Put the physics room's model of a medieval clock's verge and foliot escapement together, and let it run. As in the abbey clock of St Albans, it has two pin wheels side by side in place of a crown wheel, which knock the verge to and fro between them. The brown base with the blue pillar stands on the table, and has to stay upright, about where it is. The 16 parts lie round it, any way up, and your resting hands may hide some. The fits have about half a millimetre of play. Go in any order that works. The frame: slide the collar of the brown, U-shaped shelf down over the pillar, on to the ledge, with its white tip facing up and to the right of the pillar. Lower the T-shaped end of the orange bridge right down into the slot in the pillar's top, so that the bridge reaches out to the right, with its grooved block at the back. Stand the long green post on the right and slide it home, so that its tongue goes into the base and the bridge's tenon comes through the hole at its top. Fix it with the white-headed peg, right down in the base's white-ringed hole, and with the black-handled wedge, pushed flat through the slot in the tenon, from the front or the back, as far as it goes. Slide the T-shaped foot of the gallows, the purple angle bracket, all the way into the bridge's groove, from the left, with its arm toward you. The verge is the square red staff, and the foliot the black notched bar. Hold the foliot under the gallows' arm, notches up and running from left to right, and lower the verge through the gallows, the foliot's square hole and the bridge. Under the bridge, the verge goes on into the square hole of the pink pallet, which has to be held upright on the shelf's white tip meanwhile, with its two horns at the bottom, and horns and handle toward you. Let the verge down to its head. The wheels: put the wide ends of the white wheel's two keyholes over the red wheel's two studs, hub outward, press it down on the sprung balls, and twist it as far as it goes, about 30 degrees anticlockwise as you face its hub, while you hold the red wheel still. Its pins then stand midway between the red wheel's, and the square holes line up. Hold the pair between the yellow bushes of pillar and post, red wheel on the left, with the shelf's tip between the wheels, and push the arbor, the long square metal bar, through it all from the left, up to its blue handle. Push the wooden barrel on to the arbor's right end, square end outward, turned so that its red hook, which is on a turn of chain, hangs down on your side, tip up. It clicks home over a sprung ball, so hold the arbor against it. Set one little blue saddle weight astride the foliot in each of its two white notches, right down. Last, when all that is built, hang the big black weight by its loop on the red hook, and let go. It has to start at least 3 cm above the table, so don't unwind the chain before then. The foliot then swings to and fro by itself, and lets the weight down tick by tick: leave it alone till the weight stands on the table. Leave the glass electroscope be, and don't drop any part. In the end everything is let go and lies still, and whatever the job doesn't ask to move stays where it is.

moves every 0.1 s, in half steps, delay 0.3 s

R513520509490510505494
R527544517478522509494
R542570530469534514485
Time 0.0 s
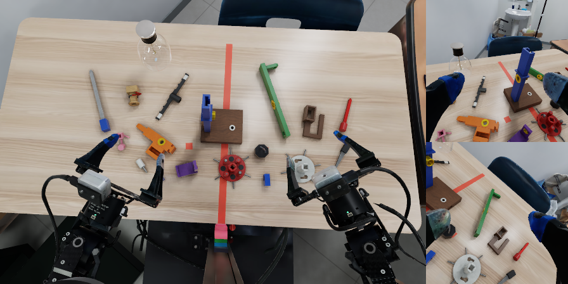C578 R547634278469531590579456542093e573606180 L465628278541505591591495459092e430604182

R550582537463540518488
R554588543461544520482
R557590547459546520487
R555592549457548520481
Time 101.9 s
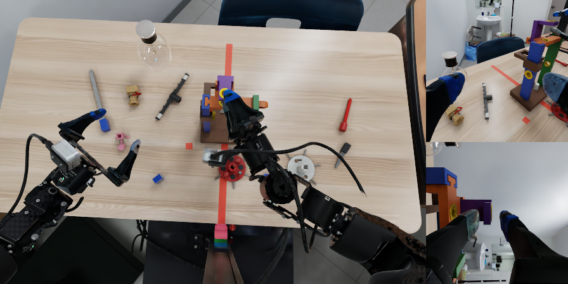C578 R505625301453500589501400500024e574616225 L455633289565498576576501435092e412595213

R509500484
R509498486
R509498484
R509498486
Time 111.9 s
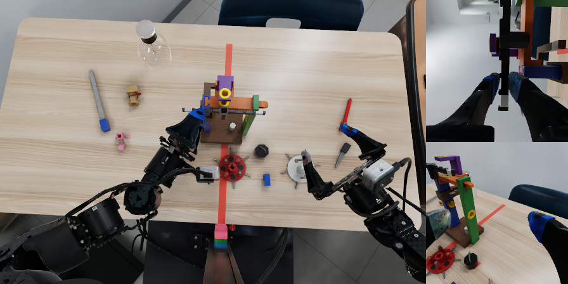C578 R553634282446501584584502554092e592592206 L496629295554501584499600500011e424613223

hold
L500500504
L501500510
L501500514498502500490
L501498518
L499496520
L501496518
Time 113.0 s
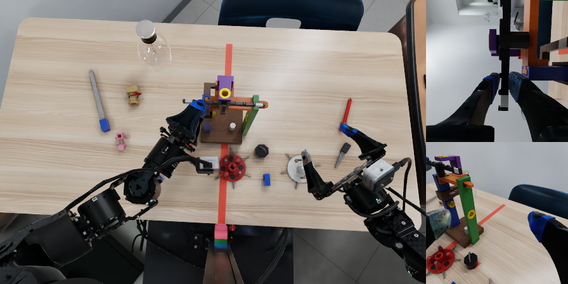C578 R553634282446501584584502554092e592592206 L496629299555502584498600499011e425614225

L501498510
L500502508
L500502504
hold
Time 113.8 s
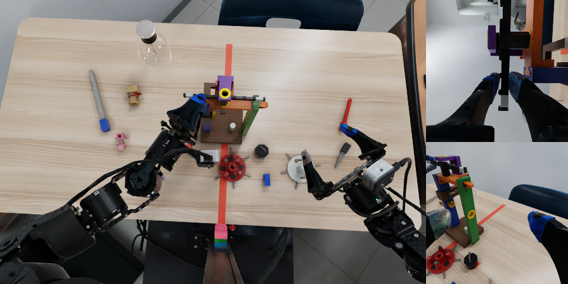C578 R553634282446501584584502554092e592592206 L496629302555502584498600499011e426614227

R541554520472528497490
R553566525466536496491 L500500500500500500493
R559572527462540496486
R562572531460540496490
R562572535462542496486 L493500490500500500506
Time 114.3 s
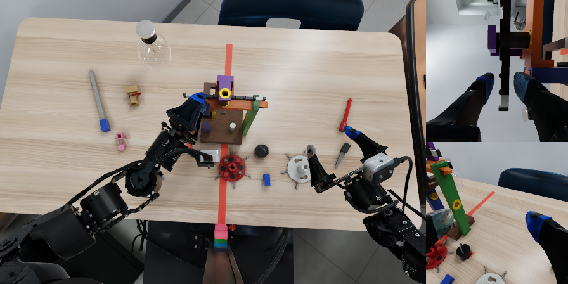C578 R560642285459515590591508540084e592593206 L496629302555502584498600499022e426614227

R564570537462544496490 L487500481500500500506
R562570537462544496485 L472500459500500498500
R562566539464542496490 L459504444496500498500
R558564537466540496487e462560538 L451510450481502483510
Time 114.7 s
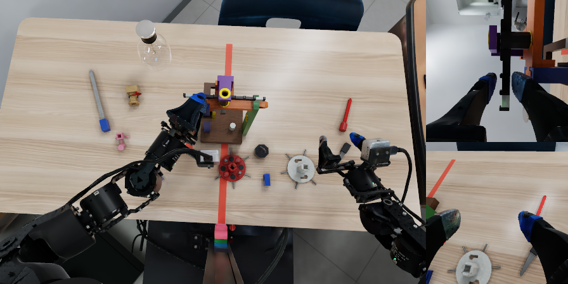C578 R575662290491548587599512504065e589599208 L496628301555501583499600500022e425613226

R552560535468538496491e456556548 L446512467470504467510
R540546530474532499491 L441512481466504458517
R532532528482524499495 L437514489461504452512
R517514521492512498500 L436514493459504452517
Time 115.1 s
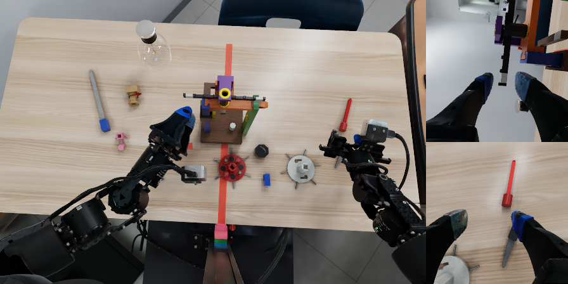C578 R586675295513568572597505477050e585606214 L489628294556501583511599492029e420608221

R503504510 L434514493462504454512e483468475
R496500504 L435512491461504452517e487474475
L435518489457504450512
L439520487457504452517
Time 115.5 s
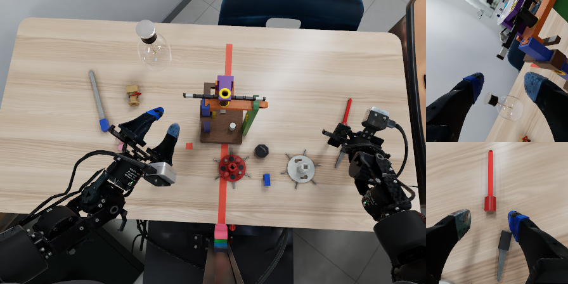C578 R592680299523575562593502463044e580611221 L478629292560501580545582466050e415600219

L437514491459504452512
L439512491461504452516
L440512493462504454511
L452512494468504462512
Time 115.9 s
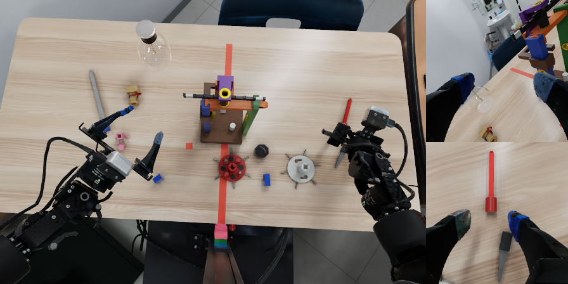C578 R591681299523575562593502463044e580611221 L467631290563500578569546444072e413596216

L458510496474502471507
L476506497485500485500
L490504499
L500502496
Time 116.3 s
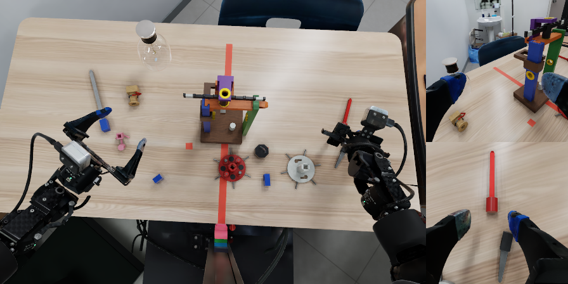C578 R591681299523575562593502464044e580611221 L457633289565497576575507435090e412594216

L500502496
L500502496
hold
hold
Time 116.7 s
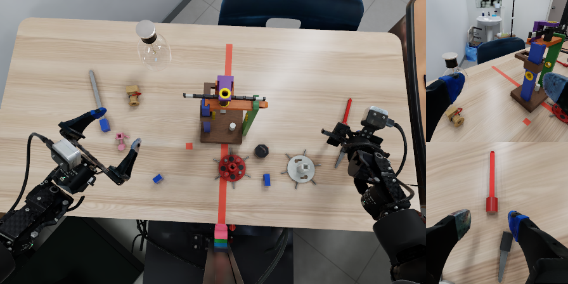C578 R591681299523575562593502464044e580611221 L455633289565498576576502435092e412593216

hold
R502516508
R505530512
R503528512
R503522512
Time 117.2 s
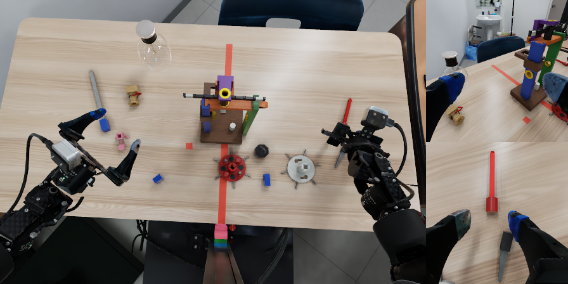C578 R591681299523576561593502463044e579612222 L455633289565498576576502435092e412593216

R503518512502498500500
R503516510
R504514508
R502512508
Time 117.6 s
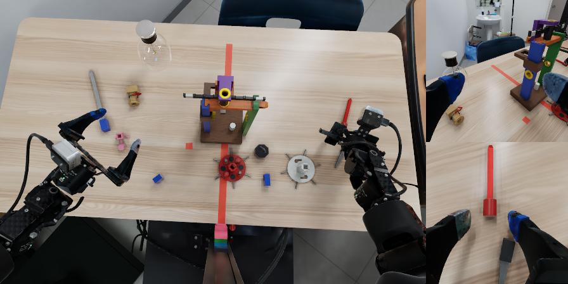C578 R592687301523576561593501464044e575614226 L455633289565498576576501435092e411593216

R500512508
R500512508
R502510508
R500504506502500500460
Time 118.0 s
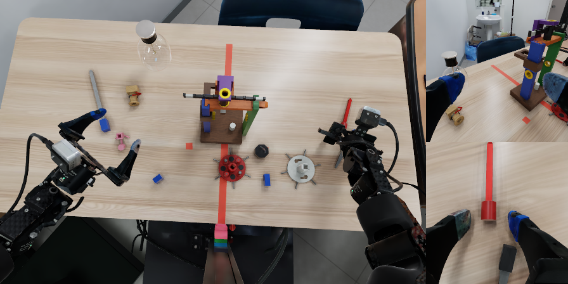C578 R593690302522576561593501464044e572615229 L455633289565498576576501435092e411593216

R500500502502500500460
R500502498500500500471
R500502498500500500484
R500502498500500500484
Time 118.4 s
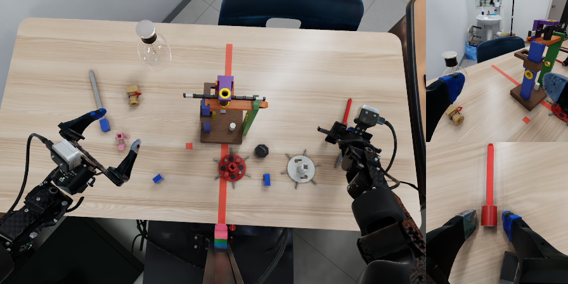C578 R593691304523575562593502464023e570616232 L455633289565498576576501435092e411593216

R500502496500500500484
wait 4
R500478494 L514500495510508507500
R497456490 L527498489521518515500
R491436488504498502490 L539496486531526520491
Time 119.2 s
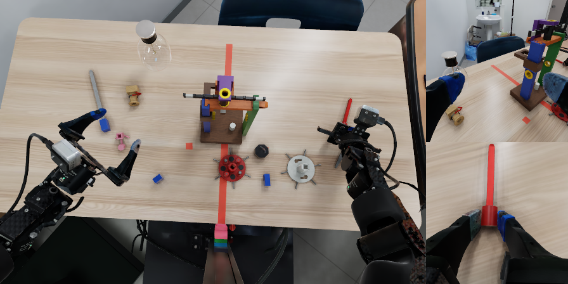C578 R593691304523574563593502464017e571616231 L455633289565498576576501435092e412593216

R485430487506496504490 L545494486537530524491
R455434472513488509490 L551492487543532526488
R432438459517482513490 L553492487545532528493
R411446445517478517490 L553490487545534526490
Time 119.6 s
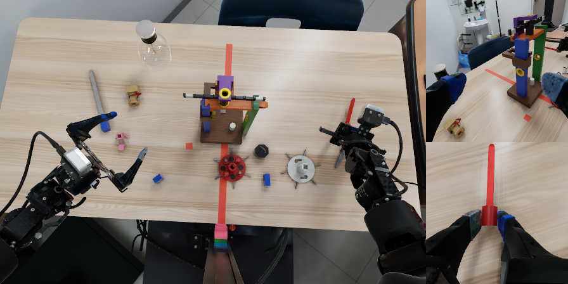C578 R591683301522575562593502464017e577613224 L461633285577497564563521425086e412595216

R403448439519476519490e518476419 L555488485545536526493
R399448437519474521490e508478423 L555488487545534528490
R397450435519474521490 L555488485545536528493
R399448435519474519490 L557486485545536528489
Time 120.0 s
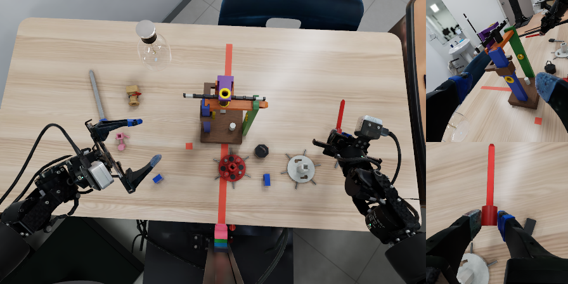C578 R577671293507569572596515477017e585607211 L472633281591498542536554424072e414599219

R397448435519474519490 L557486487545536526493
R397448435519474521490 L559486485545536526490
R395448435519474521490e496484460 L559486485547538528493
R397448435519474521490e492490462 L559486485545538528490
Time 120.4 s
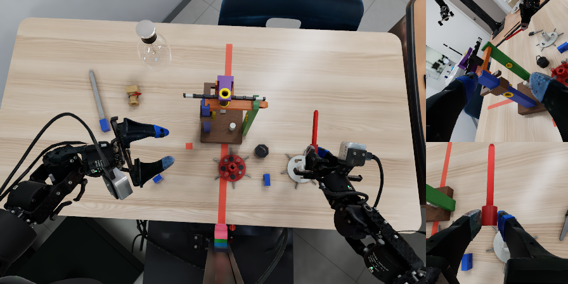C578 R557661281485557581595530496017e586602199 L482633276598510518503579439059e415600223

R397446437519478523490 L559486485545538526493
R407452445517480521490 L559486483545538526490
R413458446513480521490 L559484485545538526493
R436466461511486515490 L561484485547538526490
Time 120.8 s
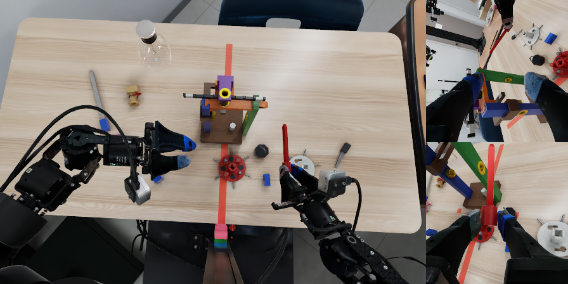C578 R537650269464541583589541519017e586599193 L493632272596529497472591469047e417601229

R448472471509490512490 L561484485547538526493
R473482485506494508490 L563492483539534520492
R490490497 L565498485531528514495
R498496502 L557512487516516507500
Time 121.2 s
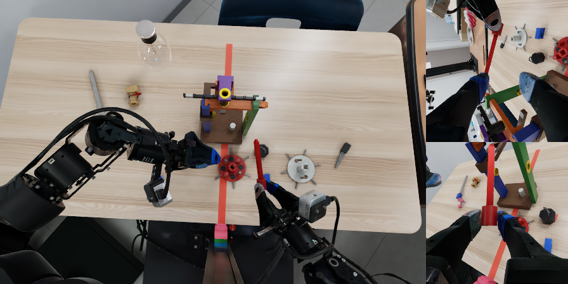C578 R521643259449528581581547534017e584599189 L504632268583554485447584511033e422603238

L550518489506506500500
L528514495
R498496502 L512506497
L502502502
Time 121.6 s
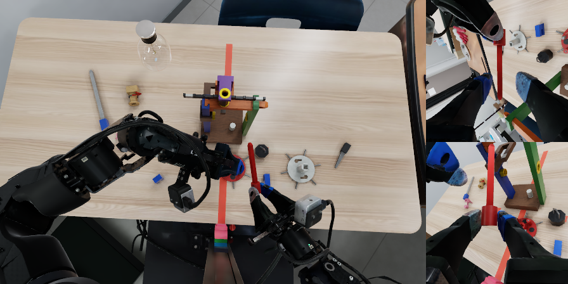C578 R520642259448527581580549535017e584599189 L513634265577561484444578528028e427605244

hold
hold
hold
hold
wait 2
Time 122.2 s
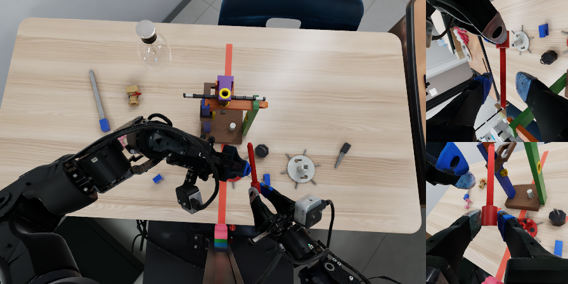C578 R520642259448527581580549535017e584599189 L516635265577561483445578529028e429607245

L510508497498498502500
L518514495496496502500
L516510493
L512508493
L512510497
L514510497498500500500
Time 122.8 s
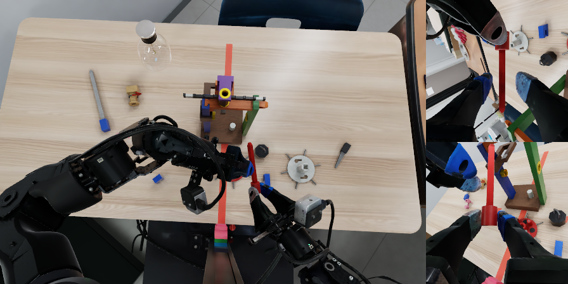C578 R520642259448527581580549535017e584599189 L518636264577562484443578527028e431608246

L514510495e507496510
L512508495e505496510
L510506497
L508500504
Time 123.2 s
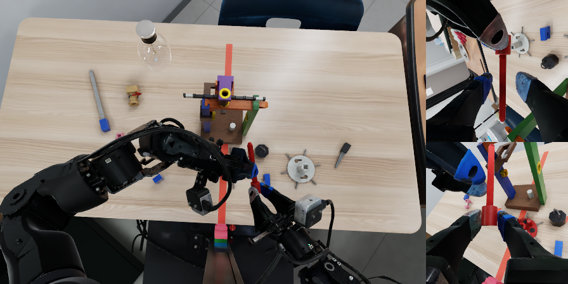C578 R520642259448527581580549535018e584599189 L520639264577562484443578525028e433609247

L506498502500500498472
L502498502500500498472
L502498502502500498486
L500500504502500500493
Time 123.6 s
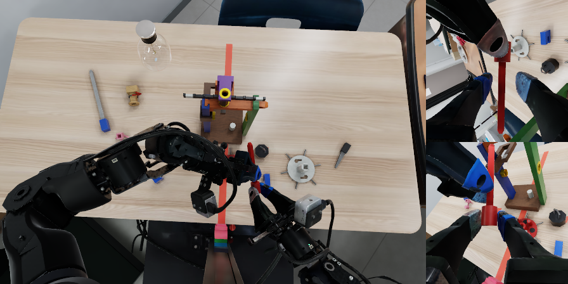C578 R520642259448527581580549535018e584599189 L521640263577562483442578525021e433609247

L500500504502498500493
L500500502500498500493
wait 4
R500500500500500500514
hold
hold
R500502500500500500494 L500500494
